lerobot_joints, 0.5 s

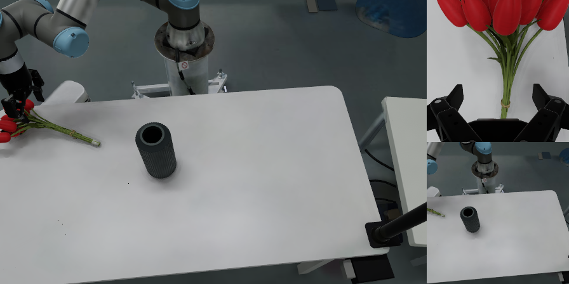R joints 79 -106 -104 -49 96 67, 570 -215 131, 19 7 -98, -96 -22 -20, 87. Camera 871 486 987, -43 -18 -88, -40 92 1
{"j1.pos": 79.5, "j2.pos": -106.4, "j3.pos": -104.4, "j4.pos": -49.2, "j5.pos": 95.5, "j6.pos": 66.9, "grip.pos": 98}

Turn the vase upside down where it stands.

{"j1.pos": 83.2, "j2.pos": -117.9, "j3.pos": -90.7, "j4.pos": -74.5, "j5.pos": 105.7, "j6.pos": 51.8, "grip.pos": 99}
